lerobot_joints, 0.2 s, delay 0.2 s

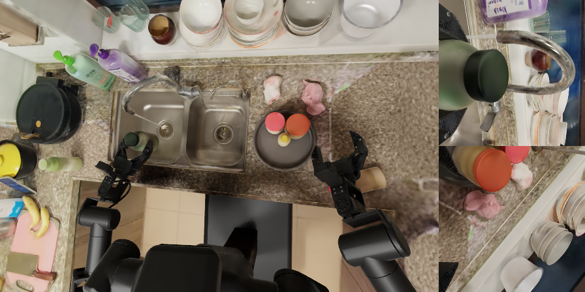R joints 57 -59 -46 -150 -42 44 -6, 413 -347 206, 82 10 -56, 42 -77 48, 107. L joints 49 32 34 -136 41 22 -14, 379 357 169, 90 -25 -35, -27 -96 1, 83. Camera 319 -170 1019, 5 24 -97, 7 -97 -23
{"right_j1.pos": 57.4, "right_j2.pos": -59.0, "right_j3.pos": -45.6, "right_j4.pos": -149.6, "right_j5.pos": -41.6, "right_j6.pos": 44.2, "right_j7.pos": -5.6, "right_grip.pos": 99, "left_j1.pos": 49.2, "left_j2.pos": 32.2, "left_j3.pos": 34.3, "left_j4.pos": -136.0, "left_j5.pos": 40.9, "left_j6.pos": 21.5, "left_j7.pos": -14.3, "left_grip.pos": 76}

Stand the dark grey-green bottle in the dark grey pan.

{"right_j1.pos": 72.2, "right_j2.pos": -62.5, "right_j3.pos": -60.4, "right_j4.pos": -143.1, "right_j5.pos": -22.6, "right_j6.pos": 38.7, "right_j7.pos": 24.5, "right_grip.pos": 98, "left_j1.pos": 42.9, "left_j2.pos": 37.5, "left_j3.pos": 22.6, "left_j4.pos": -141.4, "left_j5.pos": 36.1, "left_j6.pos": 24.8, "left_j7.pos": -16.2, "left_grip.pos": 38}
